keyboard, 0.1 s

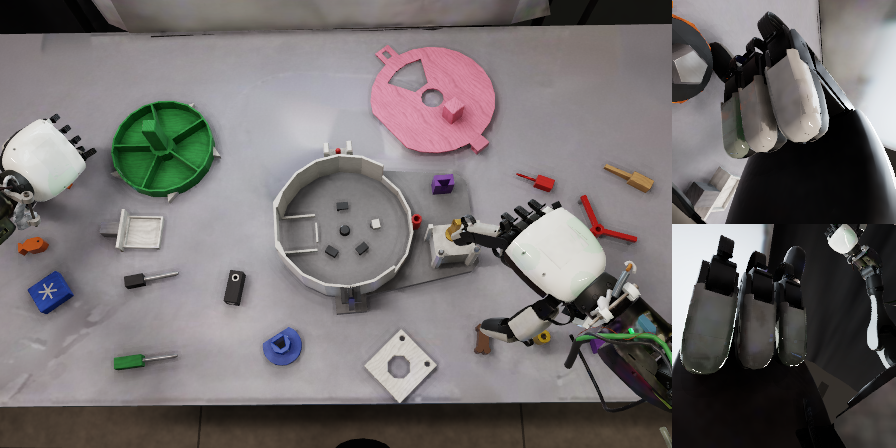R 150 733 185, -82 57 -6, 26 28 -92, 94, tips 29 130 73, 31 13 84, 25 72 2, 41 69 -11, 56 66 -23. L -477 832 384, -15 98 11, 64 1 77, 53, tips 27 -112 75, 31 -37 84, 11 -76 7, 25 -76 -5, 41 -76 -18. Camera 856, -3 94 33, 100 3 0

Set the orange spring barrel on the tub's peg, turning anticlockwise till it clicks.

L> r8 w1 x44
